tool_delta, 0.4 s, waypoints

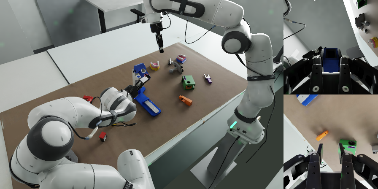R 121 553 941, 24 94 -26, -2 27 96, 33. L 33 641 779, 66 -11 74, -28 88 38, 32. Camera 868, 0 70 71, 100 0 0

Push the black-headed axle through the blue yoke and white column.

R498508502495499506501 L497504504500498497468
